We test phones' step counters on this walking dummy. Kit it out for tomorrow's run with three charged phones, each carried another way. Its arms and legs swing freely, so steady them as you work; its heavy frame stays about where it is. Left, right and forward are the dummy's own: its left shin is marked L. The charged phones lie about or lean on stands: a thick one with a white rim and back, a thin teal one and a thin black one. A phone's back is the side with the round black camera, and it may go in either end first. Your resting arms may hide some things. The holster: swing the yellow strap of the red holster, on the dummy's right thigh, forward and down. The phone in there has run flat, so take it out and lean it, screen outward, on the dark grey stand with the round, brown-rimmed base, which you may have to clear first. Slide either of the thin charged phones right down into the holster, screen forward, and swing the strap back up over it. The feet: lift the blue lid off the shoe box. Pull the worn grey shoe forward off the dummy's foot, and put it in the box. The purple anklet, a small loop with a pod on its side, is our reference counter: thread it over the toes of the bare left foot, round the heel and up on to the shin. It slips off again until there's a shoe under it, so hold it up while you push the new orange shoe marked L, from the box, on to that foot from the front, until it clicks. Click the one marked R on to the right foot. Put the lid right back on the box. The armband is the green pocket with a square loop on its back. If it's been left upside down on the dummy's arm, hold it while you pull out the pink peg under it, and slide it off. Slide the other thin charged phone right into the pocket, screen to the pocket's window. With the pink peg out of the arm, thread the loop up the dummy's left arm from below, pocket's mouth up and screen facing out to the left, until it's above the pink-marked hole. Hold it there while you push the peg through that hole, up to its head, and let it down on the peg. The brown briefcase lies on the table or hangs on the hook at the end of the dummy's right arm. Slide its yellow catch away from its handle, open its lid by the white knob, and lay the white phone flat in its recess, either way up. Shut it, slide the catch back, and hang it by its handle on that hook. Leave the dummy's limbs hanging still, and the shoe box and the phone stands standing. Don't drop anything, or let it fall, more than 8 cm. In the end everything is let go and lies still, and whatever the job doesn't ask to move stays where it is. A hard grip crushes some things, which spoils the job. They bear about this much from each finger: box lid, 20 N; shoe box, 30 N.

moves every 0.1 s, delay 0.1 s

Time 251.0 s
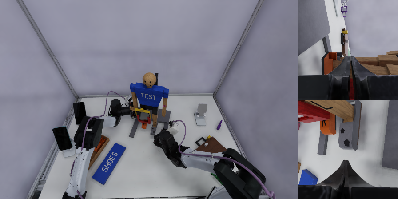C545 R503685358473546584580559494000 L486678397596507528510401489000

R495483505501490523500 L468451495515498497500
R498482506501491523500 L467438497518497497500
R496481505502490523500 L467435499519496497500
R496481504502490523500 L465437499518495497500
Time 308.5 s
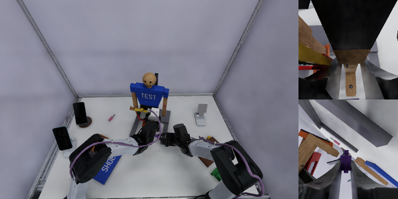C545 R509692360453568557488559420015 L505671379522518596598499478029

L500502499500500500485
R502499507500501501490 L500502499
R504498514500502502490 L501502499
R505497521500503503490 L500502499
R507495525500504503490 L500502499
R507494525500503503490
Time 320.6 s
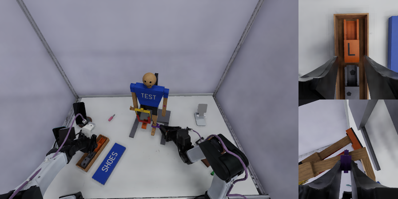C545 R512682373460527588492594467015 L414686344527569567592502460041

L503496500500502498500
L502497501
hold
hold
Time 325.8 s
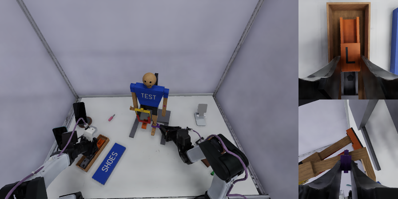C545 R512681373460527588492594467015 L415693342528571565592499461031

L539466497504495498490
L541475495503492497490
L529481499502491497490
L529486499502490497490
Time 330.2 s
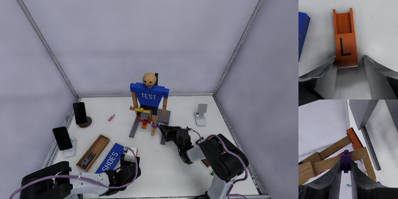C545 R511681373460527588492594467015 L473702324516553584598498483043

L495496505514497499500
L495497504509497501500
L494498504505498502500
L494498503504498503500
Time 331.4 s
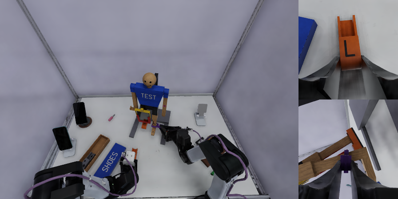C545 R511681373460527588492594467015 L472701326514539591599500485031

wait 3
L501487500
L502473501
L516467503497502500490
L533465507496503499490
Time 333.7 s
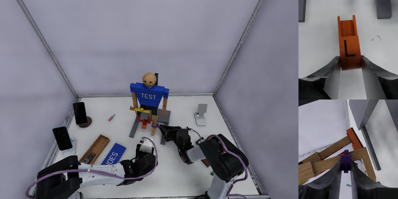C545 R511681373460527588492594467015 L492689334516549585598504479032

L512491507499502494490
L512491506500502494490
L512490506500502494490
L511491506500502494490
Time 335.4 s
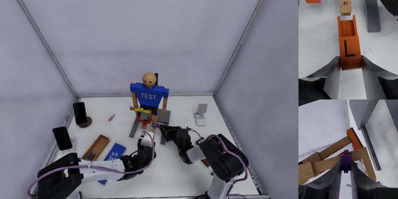C545 R511681373460527588492594467015 L496685340525546585596496474032

L498510501499503502490
L497511499499502502490
L496510497
L496509497
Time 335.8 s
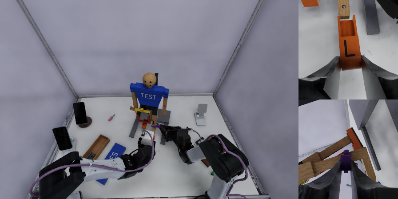C545 R511681373460527588492594467015 L497685341527546585596496472032

L495509497
L495509496499501503490
L495509496499500503490
L496507497
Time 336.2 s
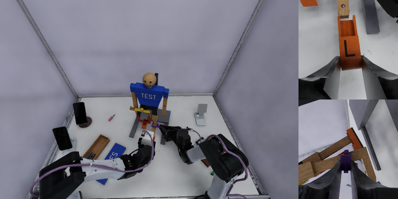C545 R511681373460527588492594467015 L496686341527546584596496471032

L498505498
L499502499
hold
hold
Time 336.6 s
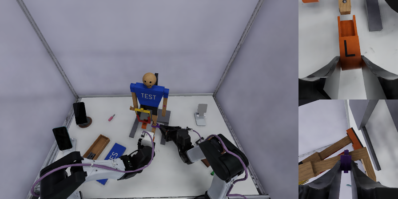C545 R511681373460527588492594467015 L496688340527547584596497471032

hold
L500500501
L500500502
R500500499499500500490 L500500502
R500500498 L500500502
R500500496497500500490 L500499502
R499500495496500500490 L500498502
R499500493495500501490 L500498502
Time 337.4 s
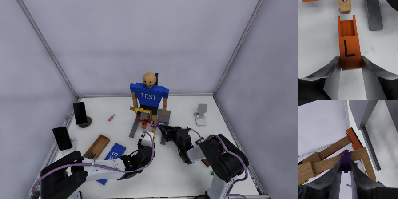C545 R511682373460528587492594467015 L496688340527548584596497471032

R498498492495500502490 L500498502
R499497492495500502490 L500498502
R500498492495501502490 L500498502
R501499494496501501490 L500498502
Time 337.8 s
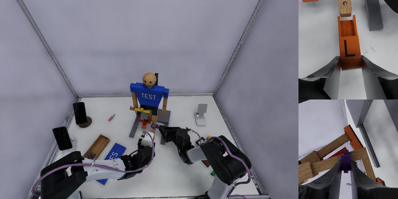C545 R511681371460530586492593464015 L496688340527548584596498471032

R502500495497501501490 L500498502
R502501496 L502498504
R502501496 L503497506
R502501496 L504496510
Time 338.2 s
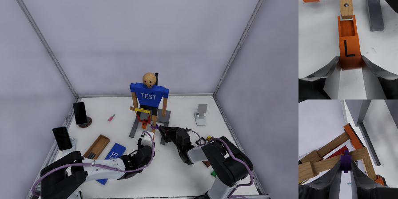C545 R510681371459531586491592462015 L495688341526548584596498471032

R502501497 L505495514
R502501497 L506494517501500499490
R502502497 L506493518
R502503497 L506494517502500499490
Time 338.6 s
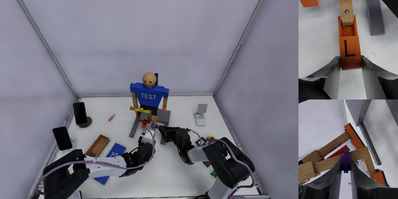C545 R510681370460532586490592461015 L496688344526548584596498471032

R501503498 L506494517503500498490
R501502499 L507495516503500498490
R500501499 L507494517504500497490
R500501498499500500490 L507493517504500497490
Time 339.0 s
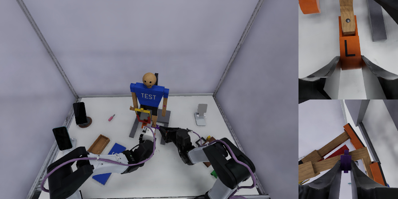C545 R511681370460532586490592461015 L497689348526548584596499471031

R500501498 L507493516504500497490
R499501498 L507492516504500497490
R500501498498499500490 L508492518504500496490
R500501497 L508492520504500495490
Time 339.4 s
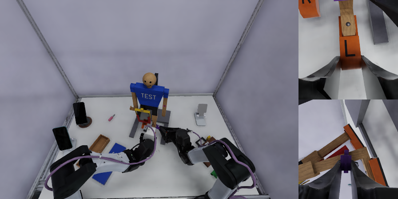C545 R511681370461532586490592461015 L497689350526547584595500470031

R500501496498498500490 L508491521504499495490
R499501494498498501490 L508490520504499495490
R499501493498497501490 L509490520503499494490
R499501492498497501490 L508489519503499494490
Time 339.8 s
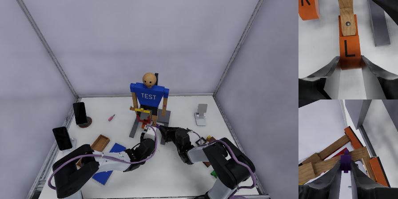C545 R511681371463533587490592461015 L498690351526547585595502470031

R498501492498497501490 L507488518503500494490
R498502492498496501490 L507488518503500494490
R498501491498496501490 L507488517503500494490
R498502491498496501490 L507488517503500494490
R498501491498496501490 L507487517504499494490
R498502491498496501490 L507487517504499494490
R498501491498496501490 L507487517504499494490
R498501491498496501490 L507487517504500494490
R498502491498496501490 L507487517504499494490
R498502491498496501490 L507487517504500494490
R498502491498496501490 L507487517504499494490
R498502491498496501490 L507487517504499494490
R500500500500500500490 L500500500500500500490
hold
hold
hold
hold
L500500500
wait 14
L500500497500498498490
L500500495501496496490
L500499494501496496490
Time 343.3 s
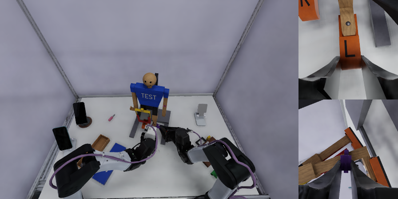C545 R511681371464533587490592461015 L498690351526547585595501470031

L499497493502496496490
L499496494502497497490
L499495495502498497490
L499493496502498498490
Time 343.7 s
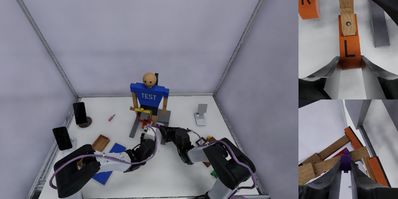C545 R511681371463533587490591461015 L498690351525546585596500472031

L499492496502498498490
L499492497502498498490
L498492498502498498490
L498492498502498498490
L499491497502498498490
L499492497502498498490
L500492497502498498490
L499492498502498498490
L498492499
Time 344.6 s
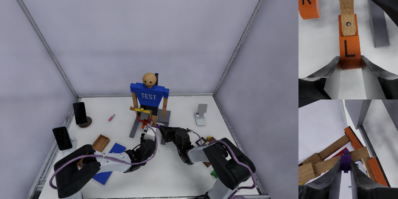C545 R511681371463533587490591461015 L498690351524545586596500473031

L498493499
L499494500
L500497500
hold
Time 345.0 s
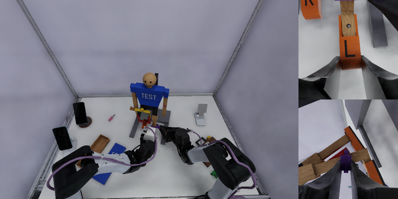C545 R511681371463533587490591461015 L498688350524543587596499474031

hold
L500497500499500500490
R499500499499500500490 L501495500498499501490
L501495503
R499499498498500501490 L502496506
R499498498 L503496510
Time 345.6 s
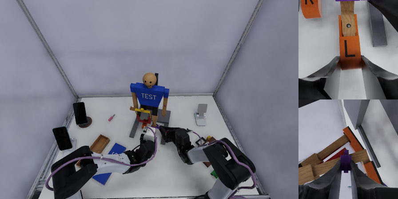C545 R511682371463534586490591460015 L498688349524544586597499474031

R499497498 L504497513500500501490
R499496498499500501490 L505497516501500500490
R499495498 L506498518
R499495498 L507498520502500499490
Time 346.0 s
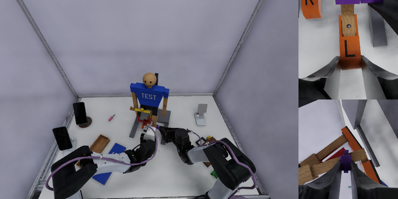C545 R511682370463535586490590458015 L498688350524545586597499474031

R499495498 L507499522
R499495499 L507499521
R499495499 L507500521
R499496499 L507500518
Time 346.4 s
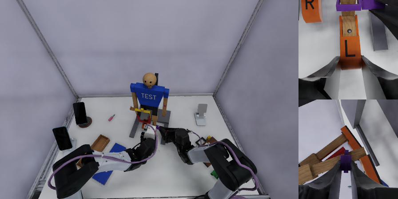C545 R511682370463536585490590457015 L498688352524544586597499474031

R499496499 L506500517
R499496498 L506500516
R500496498 L506500516
R499496498 L506500516
R499496498 L506500516
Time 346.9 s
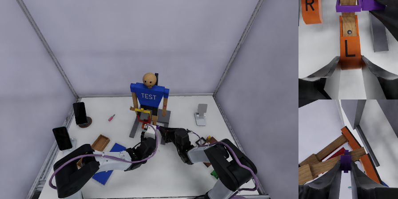C545 R511682370464537586490590457015 L498688353523544587597499474031

R500496498 L506500514
R500496497 L505500511
R500496496 L505500510
R500497496 L504499506
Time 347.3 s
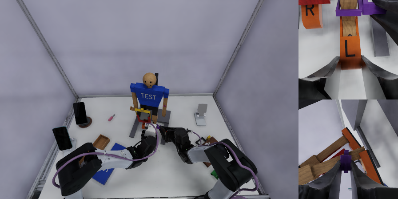C545 R511682371465537586490590457015 L499688355523544587597499475031

R500497496 L503499502
R500497496 L502500501
R500497497 L502500500
R500497497
R500497497
R500497497 L502500500
R499497497
R499497497
R500497497
R500497497
R500497497
R499497494499499502490 L502499503501499499490
R498497491497499502490 L502498506502498499490
R498497489495499503490 L503498509503498498490
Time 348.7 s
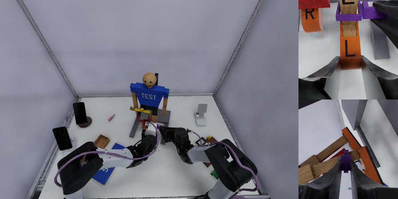C545 R511682371465537586490590457015 L499688357523543587597500475031

R497496486494499503490 L503498512503498498490
R497497487494499503490 L502499511502499499490
R497498488494499503490 L502500509502499500490
R496498487494498503490 L501499511
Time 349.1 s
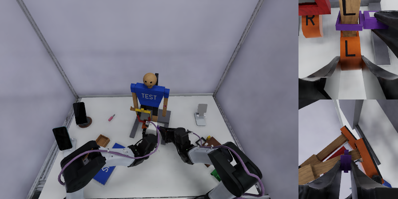C545 R511681369466541585488588453015 L501688359523541588597499476031

R495498485494497503490 L500499512
R494498485495496503490 L499499511
R493498485496495502490 L497498510
R492498486497494502490 L496498510
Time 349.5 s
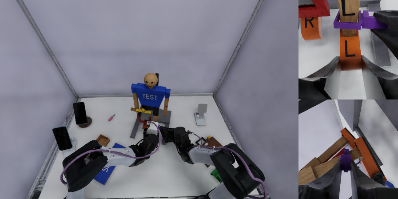C545 R512681369468543584486586451015 L502688359523541588597499475031

R492498486498494502490 L495498510
R493499490501494501490 L495498509
R493500493503494500490 L495498507500498500490
R494500495504494500490 L494499506
R494500497506494499490 L494499506499498500490
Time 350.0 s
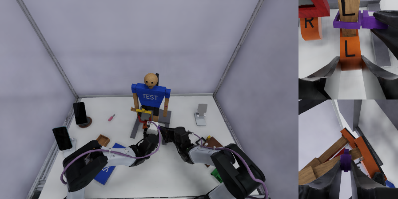C545 R512681369468543584485586450015 L502688359523541588597499475031

R495500500508494499490 L494499505498498501490
R496500503509494499490 L494499504497498501490
R496500505510494499490 L494499503497498501490
R494500504508494499490 L493499502497498501490
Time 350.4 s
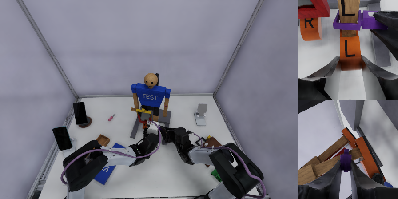C545 R512681369467540586487588454015 L502688360523541588597499475031

R493500503506494499490 L493499501497498501490
R493503501504495499490 L493499500498498501490
R494504501503496499490 L493499500
R494504501502496499490 L493499500
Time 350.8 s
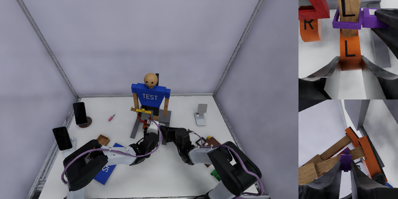C545 R512680370466536587487590458015 L502688360523542588597499475031

R495505502502497499490 L493499499
R496505501501497499490 L493499499
R496504501 L493499498
R496504500 L493499498
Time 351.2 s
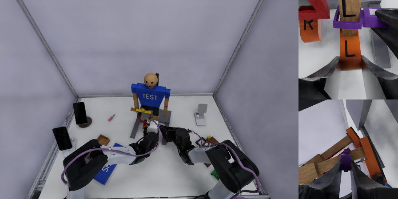C545 R512680371465534587488591460015 L502688361523542587597498475031

R496504499 L494499498
R496504499 L494499498
R496504499 L494499498
R497504500 L495499499
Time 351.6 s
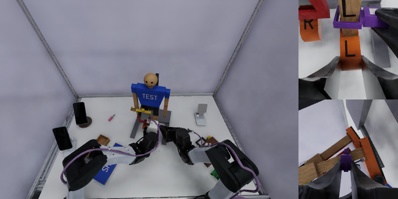C545 R512680371464534587488591460015 L502688360523543587597498475031

R497504500 L495500500
R497504500 L496500500
R498504500 L496500501
R498504500 L496500501
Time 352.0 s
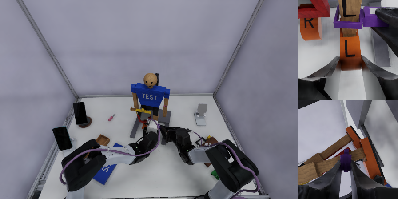C545 R512680370464534587488591460015 L501688360523544587597498475031

R498504500 L497500501
R498504500 L497500501
R498504500 L497500501
R498504500 L497500501
R498504500 L497500501
R498504500 L497500501
R498503500 L497500501
R498503500 L497500500
R498503500 L498500501501499500515
R498503500 L498500501500499500515
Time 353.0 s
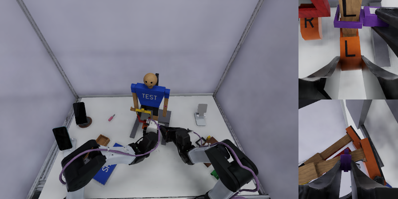C545 R512680370463534587488591460015 L501688360523544587597498475031

R499503500 L498500501500499501515
R499503500 L504501499
R499503500 L505501499
R499503500 L505501499
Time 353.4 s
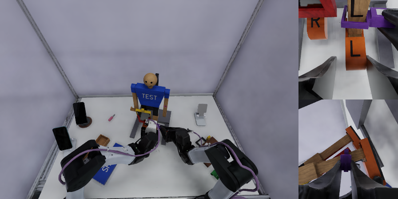C545 R512680371464534587488591460015 L499688361520543588598500478046

R499503500 L505501499
R499503500 L501495486
R499503500 L497489472
R499502500 L496489472
R499502500 L486492467493503502540
L478501467487504505540
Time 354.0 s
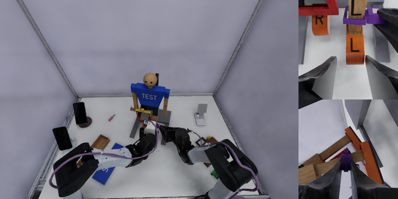C545 R512680371464534587489591459015 L497682357520541589598499479052

R499501498 L482515468485506506533
R499501498 L478524468479508507506
R499501498 L476531468473510508500
R499501498 L470536464468512510500
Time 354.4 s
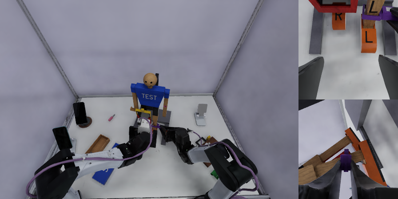C545 R512680371465535587489591459015 L488677353515547587598501482090

R499501498 L469534461465513510500
R499501498 L471533457464514509500
R499501498 L473532456463514508500
R500503502504497499490 L474527457463514507500
